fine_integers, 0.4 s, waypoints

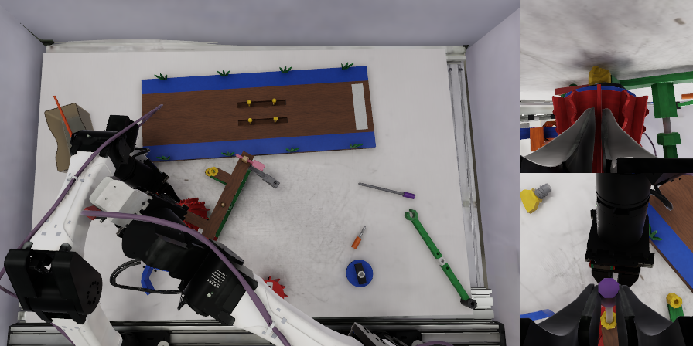R 334 195 230, 50 66 -56, 82 -57 5, 13. L 348 189 50, -29 -42 -86, 75 -66 7, 3. Camera 310 -6 841, 13 -1 -99, 0 -100 1
33394,19533,23034,-21750,-11704,-11957,1293,34798,18916,4988,25548,11242,-6441,269

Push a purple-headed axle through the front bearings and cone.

33415,18991,22266,-21767,-11733,-11942,1161,34363,18673,5040,25523,11297,-6593,0
